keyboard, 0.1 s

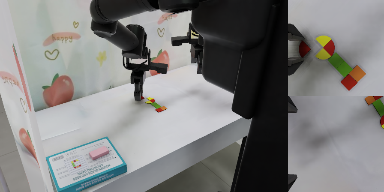R 244 562 1162, 0 100 0, -9 0 100, 106. L -25 649 1078, 0 100 0, -18 0 -98, 33. Camera 674, 0 52 86, 100 0 0

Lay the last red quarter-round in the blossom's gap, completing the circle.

R> x1 L> d1 f1 x4
